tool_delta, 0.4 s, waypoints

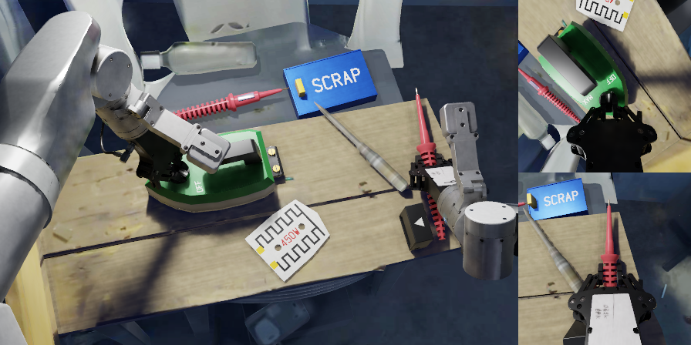R 258 1041 375, -7 74 67, 99 0 11, 21. L -118 983 345, 31 94 -15, -45 0 -89, 10. Camera 1119, 0 95 33, 100 0 0

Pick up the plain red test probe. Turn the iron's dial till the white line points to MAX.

R533490470508495485479 L500501500512500468490
